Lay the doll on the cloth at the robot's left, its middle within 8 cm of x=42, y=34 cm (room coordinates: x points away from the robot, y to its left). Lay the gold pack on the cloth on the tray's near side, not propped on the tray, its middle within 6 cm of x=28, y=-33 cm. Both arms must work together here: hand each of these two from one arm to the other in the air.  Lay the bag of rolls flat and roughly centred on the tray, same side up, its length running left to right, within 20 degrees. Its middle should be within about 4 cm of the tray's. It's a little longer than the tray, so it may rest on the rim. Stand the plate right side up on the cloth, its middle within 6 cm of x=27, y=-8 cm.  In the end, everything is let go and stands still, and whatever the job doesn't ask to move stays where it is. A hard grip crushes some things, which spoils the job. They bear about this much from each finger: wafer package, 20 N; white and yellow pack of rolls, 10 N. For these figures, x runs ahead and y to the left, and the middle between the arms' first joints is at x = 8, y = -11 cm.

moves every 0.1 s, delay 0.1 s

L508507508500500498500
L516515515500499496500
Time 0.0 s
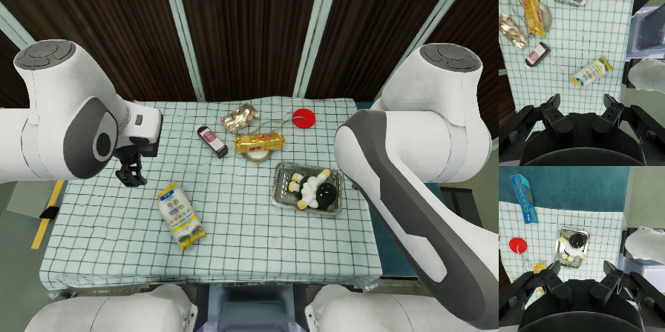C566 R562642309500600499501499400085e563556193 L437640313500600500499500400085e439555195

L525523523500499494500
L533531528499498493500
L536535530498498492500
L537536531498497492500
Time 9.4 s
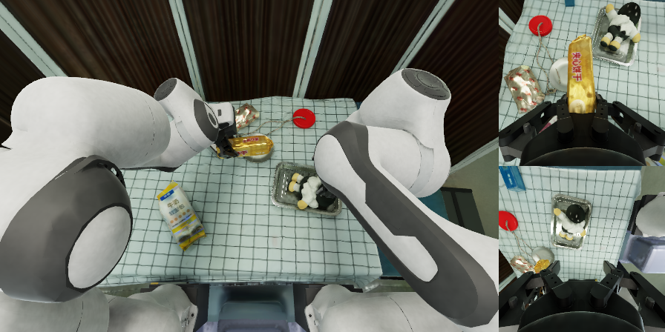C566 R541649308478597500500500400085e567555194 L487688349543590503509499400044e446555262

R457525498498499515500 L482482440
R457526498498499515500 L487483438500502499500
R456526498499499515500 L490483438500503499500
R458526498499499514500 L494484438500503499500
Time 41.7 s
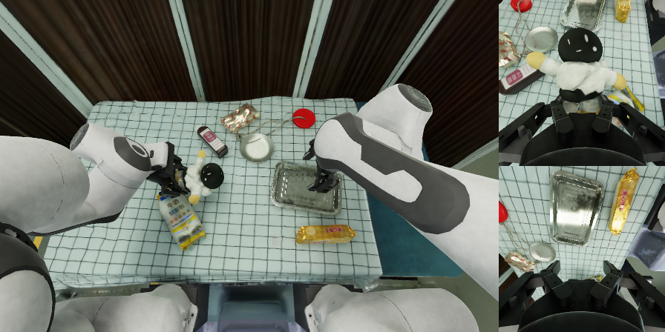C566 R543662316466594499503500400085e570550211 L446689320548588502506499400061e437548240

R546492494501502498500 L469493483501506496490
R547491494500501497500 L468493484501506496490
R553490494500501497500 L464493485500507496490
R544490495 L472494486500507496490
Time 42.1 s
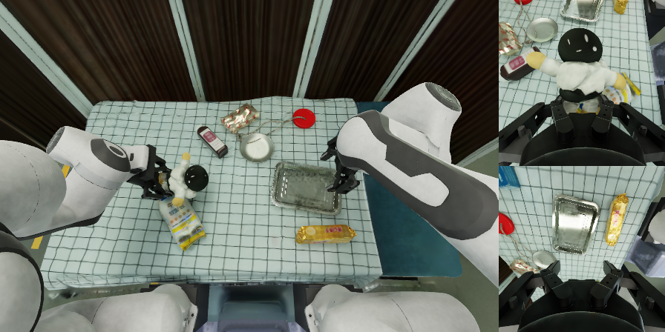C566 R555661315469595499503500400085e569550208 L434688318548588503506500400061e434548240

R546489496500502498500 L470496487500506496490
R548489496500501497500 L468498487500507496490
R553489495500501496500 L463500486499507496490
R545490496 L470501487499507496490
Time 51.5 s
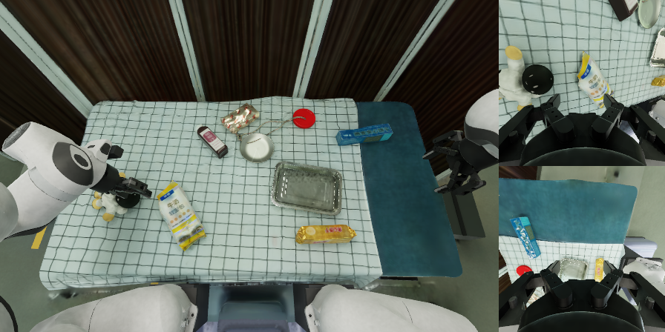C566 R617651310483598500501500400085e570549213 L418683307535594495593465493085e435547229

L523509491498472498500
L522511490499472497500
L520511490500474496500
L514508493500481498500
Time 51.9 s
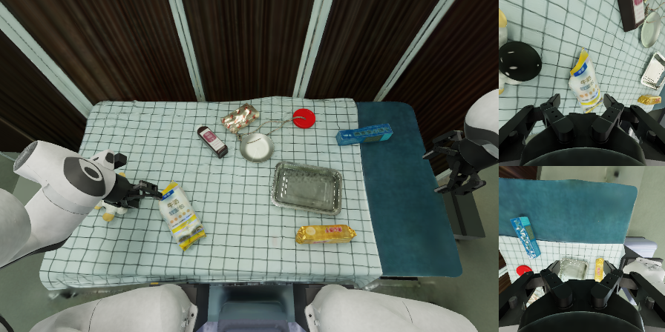C566 R617651310483598500501500400085e570549213 L426688303541591502589459522085e436547226

L510506494501483498500
L508505497501484499500
L507505498502484499500
L506504498502486499500
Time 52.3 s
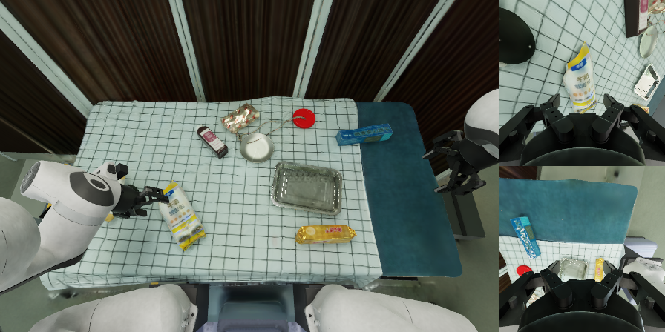C566 R617651310483598500501500400085e570549213 L430691300544589509583456535085e436548225

L503501500502490500500
L502500500502491500500
L501500502502491500500
L502501501502491499500
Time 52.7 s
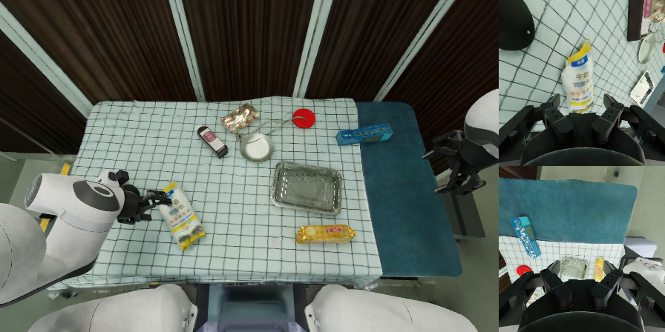C566 R617651310483598500501500400085e570549213 L432692298545588512579454541085e436548224

L502502500502491499500
L501501501502493500500
L498500502502496501500
L497498503502498502500
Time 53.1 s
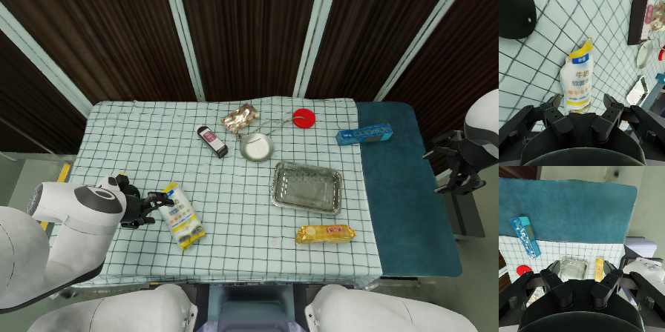C566 R617651310483598500501500400085e570549213 L434693297547587515574452547085e436548224

L496498504502498502500
L496497504502499502500
L496498504502499502500
L497498503
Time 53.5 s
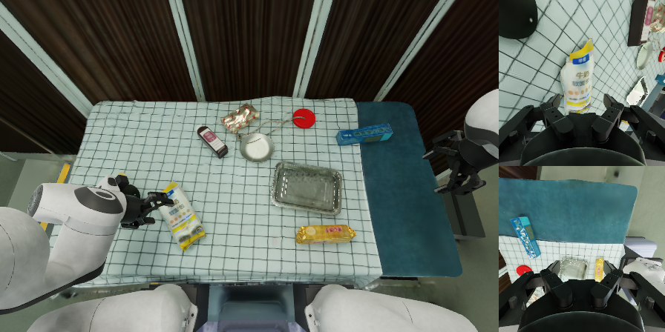C566 R617651310483598500501500400085e570549213 L434693298546587516574452548085e435548223

L499499501
hold
L501501498
L501502497
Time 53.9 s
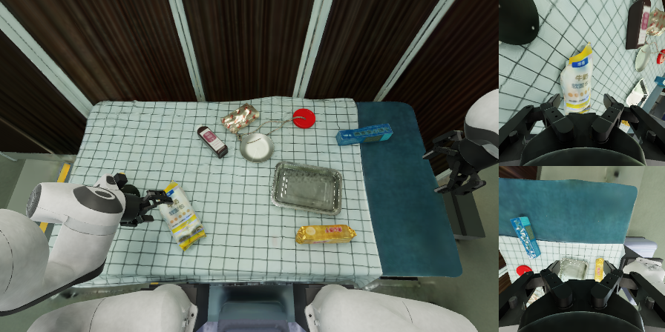C566 R617651310483598500501500400085e570549213 L433692299545587518574452547085e436548223

L501502496
L501502496
L501502496
L501502496
L501502496
L500516493503499502500
L499529491506497504500
L500530488503499504500
L504537485499501504500
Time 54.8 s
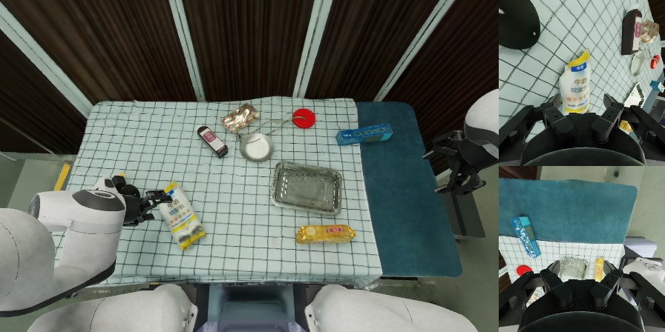C566 R617651310483598500501500400085e570549213 L432695300542586528573449546085e436548226

L507538490497501503500
L508537494497502503500
L505530499497503503500
L503523509498503502500
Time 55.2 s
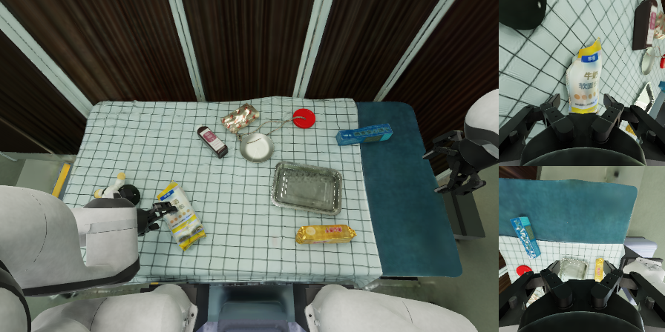C566 R617651310483598500501500400085e570549213 L435703294541587527573451548085e435548235

L501516520
L501513527
L501512529
L501510528
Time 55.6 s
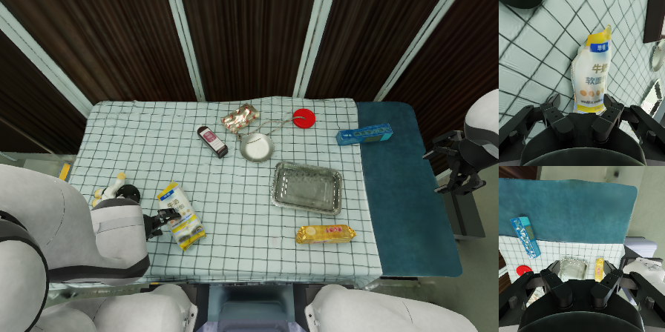C566 R617651310483598500501500400085e570549213 L436708291540588526574453548085e435549243

L502511527
L502511527
L503512527
L503510527
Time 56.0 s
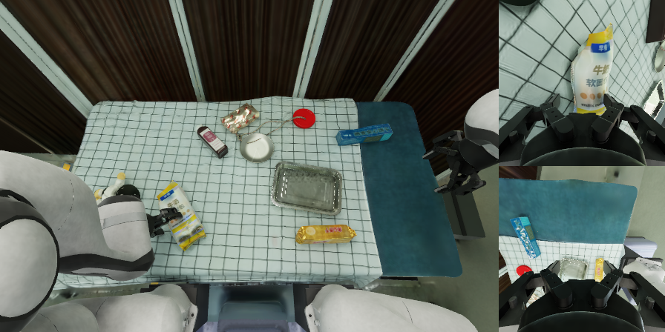C566 R617651310483598500501500400085e570549213 L436710292540588525574453548085e435550247

L502508526
L502506526
L501505525
L501505525
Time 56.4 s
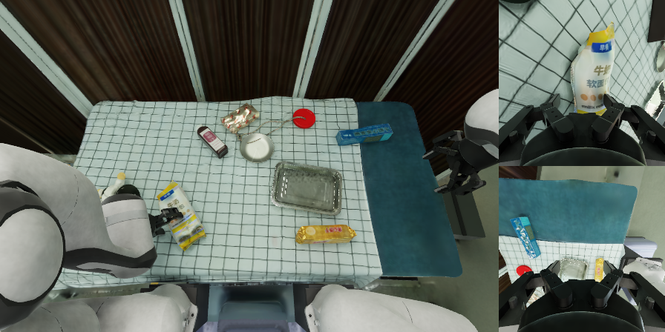C566 R617651310483598500501500400085e570549213 L437711292539588525574453548085e435550250

L501505525
L501505524
L501505519
L500504512
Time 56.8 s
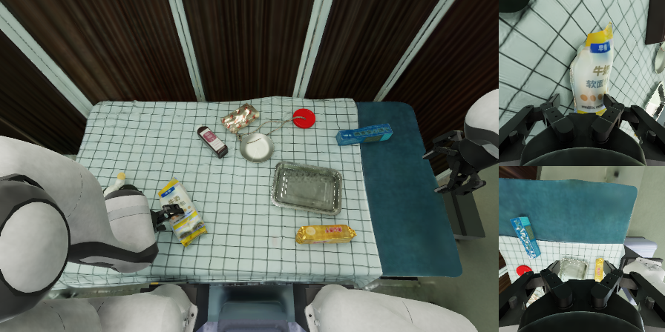C566 R617651310483598500501500400085e570549213 L437711296539588526575453547085e435551252

L500503507
L499502505
L498501505
L498501505
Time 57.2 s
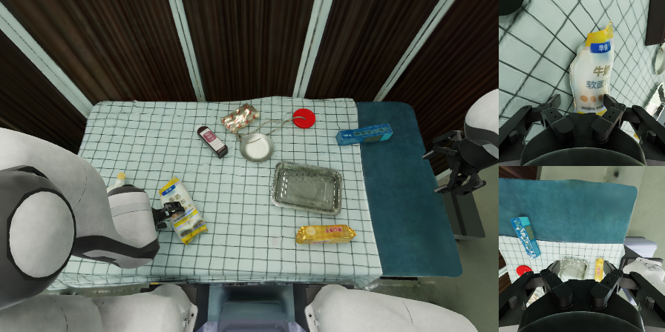C566 R617651310483598500501500400085e570549213 L437712298540588525575453546085e435552254

L498500504
L498500504
L498500504
L498500504
L498500504
L498500504
L498500504
L498500504
L498499509
L498497512
L498497513
L498498514
L498498514
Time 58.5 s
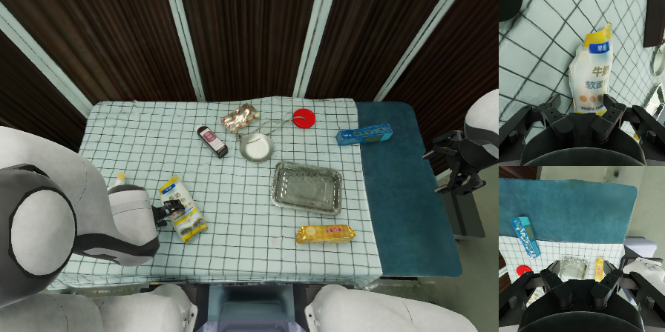C566 R617651310483598500501500400085e570549213 L437712300540588526575452546085e435552255

L498499512
L498500512
L499501512
L499501511
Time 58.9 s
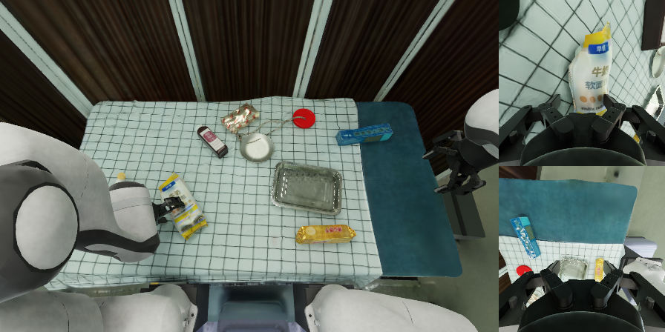C566 R617651310483598500501500400085e570549213 L437712302540588527575452545085e435552256

L499500508
L499500506
L499499504
L499499504
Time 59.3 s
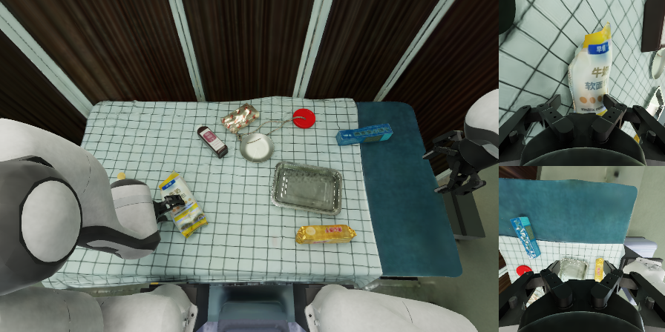C566 R617651310483598500501500400085e570549213 L437712304540588527575452545085e435553257

L499499504
L499499504
L499499504
L499498504
L499498504
L499498504
L499498504
L499498504
L499498504
L499492504
L499485504
L497480506
L496476509500498500500
L494477511
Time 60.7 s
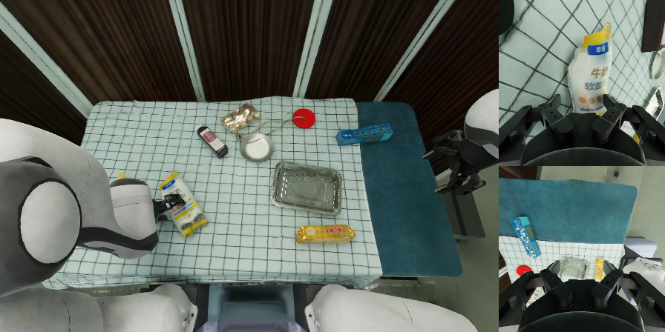C566 R617651310483598500501500400085e570549213 L437712304540588525575453546085e435552257

L492480510501497501500
L491483508501497501500
L490485507
L491487504
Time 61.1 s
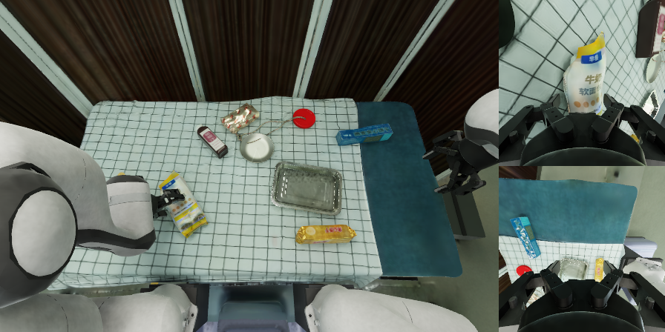C566 R617651310483598500501500400085e570549213 L437709308540588526574452547085e435552255

L492487502
L492488500
L492488499
L492488499
L492488499
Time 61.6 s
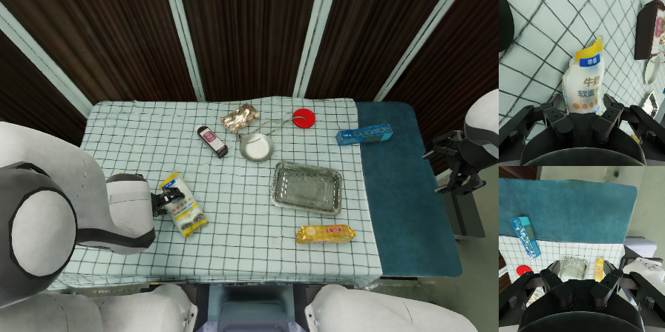C566 R617651310483598500501500400085e570549213 L436709309540588526574452547085e435552254

L494488500
L496490499
L499493497
L501496495
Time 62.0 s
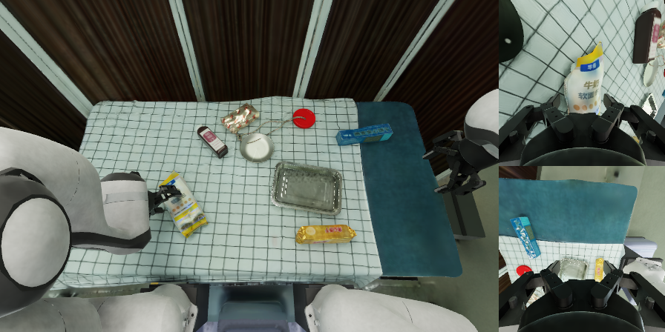C566 R617651310483598500501500400085e570549213 L434706310539588528574452548085e435551252

L502499495
L501501497
hold
hold
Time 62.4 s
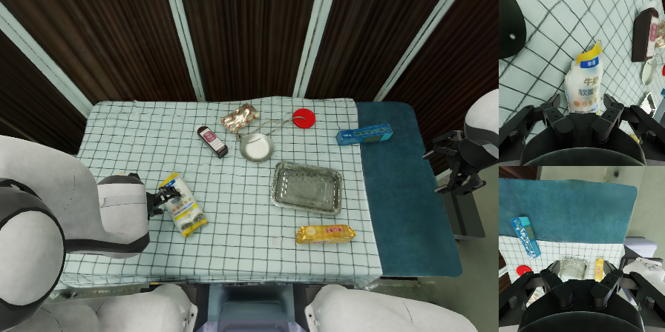C566 R617651310483598500501500400085e570549213 L435706308539588528574452548085e435550250

L500502501
L500502502
L500502502
L500502502
L500502502
L500502502
L500502502
L500502502
L501505502
L503508503
L504511503
L505514504
L505512504
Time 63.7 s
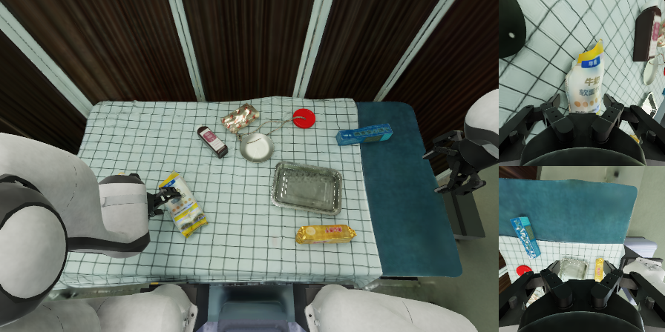C566 R617651310483598500501500400085e570549213 L435707308539588527574453548085e435551251

L506512505
L507511506
L507510506
L507510506
